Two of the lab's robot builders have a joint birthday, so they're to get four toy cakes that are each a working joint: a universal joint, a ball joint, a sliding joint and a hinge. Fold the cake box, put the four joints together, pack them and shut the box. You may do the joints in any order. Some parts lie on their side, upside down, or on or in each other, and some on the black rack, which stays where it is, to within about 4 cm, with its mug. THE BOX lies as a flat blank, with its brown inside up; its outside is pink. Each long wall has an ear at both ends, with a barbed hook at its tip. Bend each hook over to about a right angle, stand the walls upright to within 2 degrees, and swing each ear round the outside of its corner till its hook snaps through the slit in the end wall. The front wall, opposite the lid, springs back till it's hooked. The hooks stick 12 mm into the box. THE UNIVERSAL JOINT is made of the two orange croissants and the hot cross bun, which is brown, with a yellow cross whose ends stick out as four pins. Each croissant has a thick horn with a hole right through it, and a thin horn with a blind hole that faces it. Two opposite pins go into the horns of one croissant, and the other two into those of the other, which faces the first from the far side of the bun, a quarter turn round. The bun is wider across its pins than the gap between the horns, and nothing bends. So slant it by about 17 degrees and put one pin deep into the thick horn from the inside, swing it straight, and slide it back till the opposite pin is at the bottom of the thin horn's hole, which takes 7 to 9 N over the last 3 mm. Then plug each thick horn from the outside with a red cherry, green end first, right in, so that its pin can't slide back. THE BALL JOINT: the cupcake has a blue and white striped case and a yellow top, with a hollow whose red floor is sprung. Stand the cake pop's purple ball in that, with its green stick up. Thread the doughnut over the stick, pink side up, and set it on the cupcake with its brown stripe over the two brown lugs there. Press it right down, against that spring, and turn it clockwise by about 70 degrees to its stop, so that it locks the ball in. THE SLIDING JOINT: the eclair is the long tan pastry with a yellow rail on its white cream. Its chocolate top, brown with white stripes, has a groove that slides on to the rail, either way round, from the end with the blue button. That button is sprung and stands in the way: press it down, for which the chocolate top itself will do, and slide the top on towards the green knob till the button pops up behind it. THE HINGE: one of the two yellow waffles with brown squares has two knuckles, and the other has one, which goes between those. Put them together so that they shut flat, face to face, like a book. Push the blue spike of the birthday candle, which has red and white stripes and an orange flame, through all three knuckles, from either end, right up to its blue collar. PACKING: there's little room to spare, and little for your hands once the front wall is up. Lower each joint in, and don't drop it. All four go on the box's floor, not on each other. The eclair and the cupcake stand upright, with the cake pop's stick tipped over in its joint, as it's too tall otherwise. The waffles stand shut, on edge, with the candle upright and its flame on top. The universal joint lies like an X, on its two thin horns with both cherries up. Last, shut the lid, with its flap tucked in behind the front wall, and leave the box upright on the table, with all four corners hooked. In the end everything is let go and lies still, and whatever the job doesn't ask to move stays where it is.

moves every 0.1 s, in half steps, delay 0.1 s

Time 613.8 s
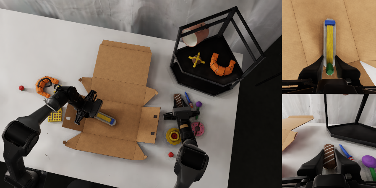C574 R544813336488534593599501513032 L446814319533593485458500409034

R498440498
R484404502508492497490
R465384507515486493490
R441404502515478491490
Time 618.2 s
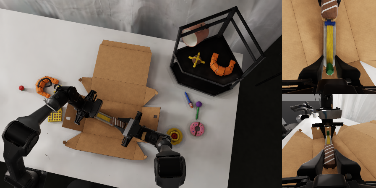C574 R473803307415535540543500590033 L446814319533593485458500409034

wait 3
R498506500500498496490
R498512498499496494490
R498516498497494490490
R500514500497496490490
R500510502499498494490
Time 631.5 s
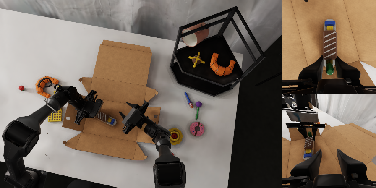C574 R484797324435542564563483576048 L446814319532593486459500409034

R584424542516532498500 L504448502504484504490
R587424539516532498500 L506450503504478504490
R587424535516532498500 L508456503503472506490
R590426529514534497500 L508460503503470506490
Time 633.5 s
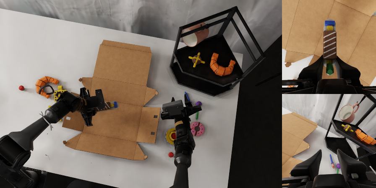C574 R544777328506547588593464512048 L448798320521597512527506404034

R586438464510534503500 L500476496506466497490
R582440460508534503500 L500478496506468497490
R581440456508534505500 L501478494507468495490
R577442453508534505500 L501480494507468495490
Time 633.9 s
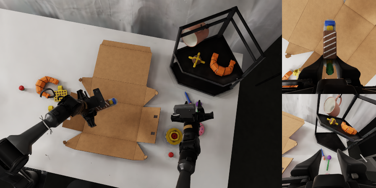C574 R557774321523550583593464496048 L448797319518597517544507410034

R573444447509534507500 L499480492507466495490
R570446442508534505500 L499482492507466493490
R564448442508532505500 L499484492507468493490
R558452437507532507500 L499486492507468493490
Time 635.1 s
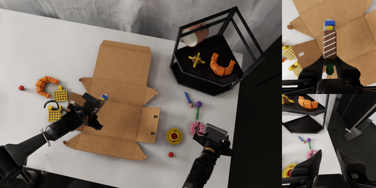C574 R579770286549567555585477452048 L446797313511595529585506448034

R505480426507528515500 L493500485505468490490
R499484424504528517500 L492502481505468490490
R497486429507526515500 L492502481505470490490
R486492432506524517500 L488506481505470490490
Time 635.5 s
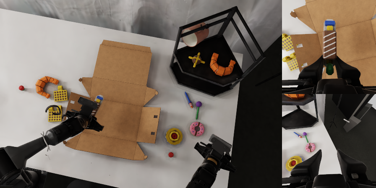C574 R578772273548576545580484442048 L444800310508595532593504464034

R480496436506524517500 L486510481505470490490
R478498440504522517500 L486510479505470490490
R488490463507516509500 L491502487505480492490
R491490473509512507500 L497504494505490494490
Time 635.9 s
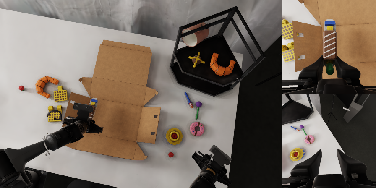C574 R573776263541583537575492435048 L441803306505594534598502481034

R490490479510510505500 L502508500504496496490
R490492479508510503500 L502512500
R492490483508510501500 L502514500
R497488488510510499500 L498516498
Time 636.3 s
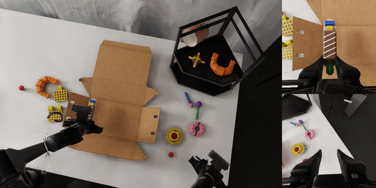C574 R569779258536587534574496433048 L441805306506593535599500483034

R501484490510512499500 L498514498
R505484492510510499500 L498512498
R505484492510510497500 L500510498
R505484494510510497500 L500510498
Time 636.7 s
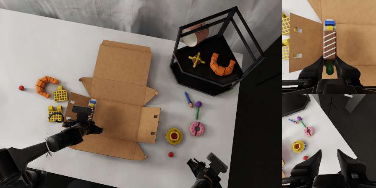C574 R567781256533589533573498431048 L441807306506593535599500483034

R505484494511508495500 L500510498500500500490
R508480499511508493500 L498506500
R512478503511508493500
R514476505511508491500
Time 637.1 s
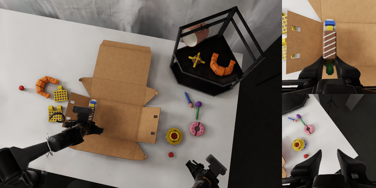C574 R565782255531590532572500431048 L442808306506593535599500483034

R516476506511506491500
R516474506511506491500
R516474506511506489500
R518474506511506489500
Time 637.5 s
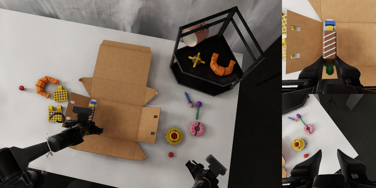C574 R565782255531590532572500431048 L441808306506594535599500483034

R518474506511506489500
R518474506511506489500
R517474508511506489500
R518474506511506489500
R518474506511506489500
R518474506511506489500
R517474508511506489500 L502510500504500498490
R517474508511506489500 L502518502
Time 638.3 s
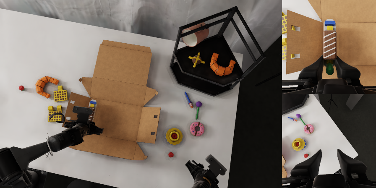C574 R565781254531590532572500430048 L441809306506593536599500483034

R515476508511506491500 L502522502504500498490
R515478508511506491500 L504524502504500498490
R515478508509506491500 L502522500
R515478508509506491500 L502522498
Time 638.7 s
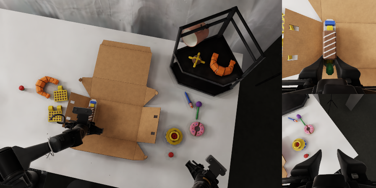C574 R565781254531589532572500430048 L441811307507592539599499484034

R515478508509506491500 L502522498
R515478508509504491500 L500522498
R515478508509504491500 L500518498
R515478508509504491500 L500512496
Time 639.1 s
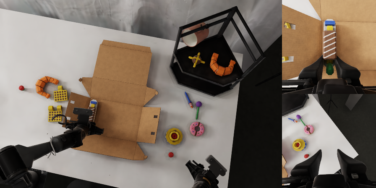C574 R565781254531589532571500430048 L442814307508592539599499484034

R515478508509504491500 L500508496
R515478508509504491500 L498508496
R515478508509504491500 L498508496
R515478508509504491500 L498508498
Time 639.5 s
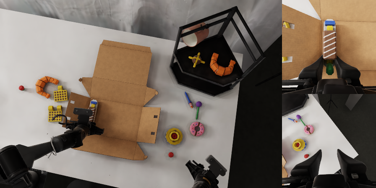C574 R565781254532589532571500430048 L442814307508592539599499484034

R515478508509504491500 L498508496
R515482508509504491500 L498508496
R512486505507502495500 L498508496
R508490503 L498508496
R504494502 L498508496
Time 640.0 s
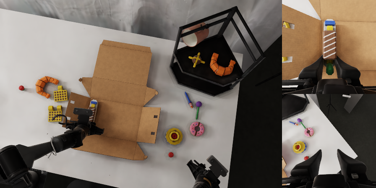C574 R567779255535587534570500429048 L442814307508592539599499484034

R502496504 L498508496
R500496502 L498506498
R500496502 L498506498
R500496502 L498506498
R500496502 L498506498
R502496502 L498506498
R500498502 L498506498
L498506498
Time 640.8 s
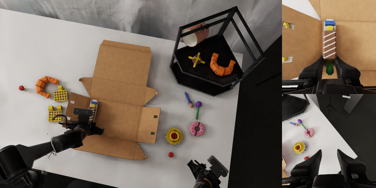C574 R567779255535587535570500429048 L442814307508592539599499483034

L498506498
R491500531498488502540 L498506498500500502514
R482498559493478505540 L498506498500500502510
R482498563493476505536 L498506498500500502508
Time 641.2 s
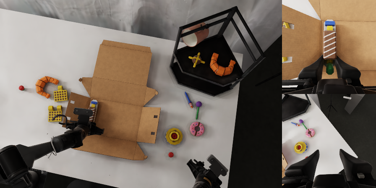C574 R566777259533586538574501433082 L442815307507592539599500483044

R478506564491476507517 L499478492
R469512567487472509506 L496458483
R468514563487474507500 L494450481
R462518561487474507500 L493436491502498496500
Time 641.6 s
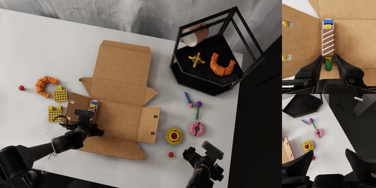C574 R562778271524589538584501445099 L442812305508592539598499482044

R456524560485474509500 L492428503505498494500
R454524558485474507500 L493424509507498493500
R450528555483474506500 L484418525509496491500
R445534551481474506500 L472414536511496489500
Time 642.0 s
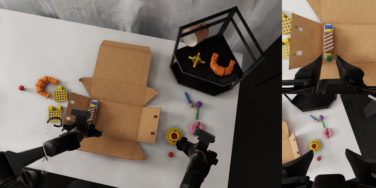C574 R554781281515592536591501459099 L441803305510591540598497482044

R443536547481474506500 L466412541511496489500
R440544538480476504500 L456416536511498491500
R439550530478476504500 L449420531511498493500
R439554524476478504500 L443424529509498493500
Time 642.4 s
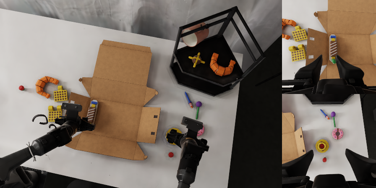C574 R544786289507595530596501473099 L434792310512588545598495483044

R455564512478484504500 L436430522509498495500
R470572501480490502500 L430432515508500497500
R480576496482494500500 L429436509508502499500
R491558493488498501500 L424442499508502501500
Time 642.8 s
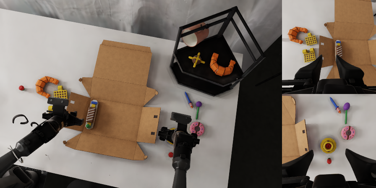C574 R538796292503598520598501480099 L423782314514586549598494483044

R495534493492498499500 L421450490508504501500
R499518494 L419454484508504503500
R499514494 L420464472508508505500
R499514492 L425472465506508505500
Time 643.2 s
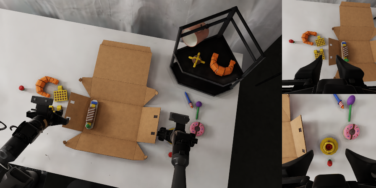C574 R538798292503598519598501480099 L410775313513585552598496481044

R499514492 L433480461506508505500
R499514492 L459486472504506502500
R499514492 L475498471500506502500
R499514492 L481506472498504500500
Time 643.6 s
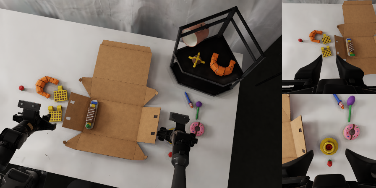C574 R538799291503598519598500481099 L402774308513584552597500477044

R499510492 L481512470496504500500
R498506496 L483510472
L488506477498504500500
L490502479
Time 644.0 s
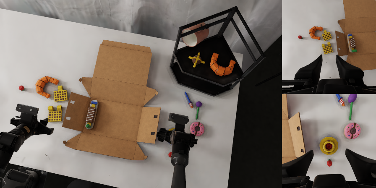C574 R538800291504598517598500481099 L399777304513586549597500475044

L492502483
L492502483500502500500
L492502483
L491500485
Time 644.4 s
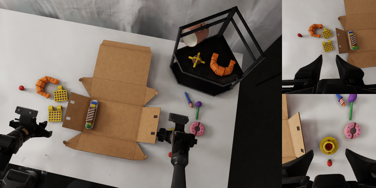C574 R538800291504598517598500481099 L398779302513587548596500473044

L495496489
L499494492
L501492494
L500492496
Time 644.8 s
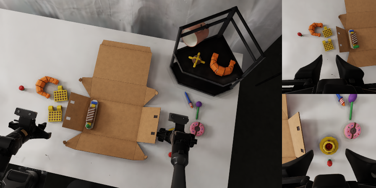C574 R538800291504598517598500481099 L397779301513587548596500473044

L500492496
L500492496
L500492496
L500492496
L500492496
L500492496
L500494496
L500496498
hold
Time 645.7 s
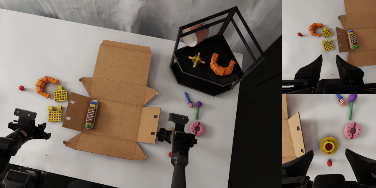C574 R538800291504598517598500481099 L397779301514586548596500473044

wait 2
R500520502
R501536506500502500500
R501542510
R501534510
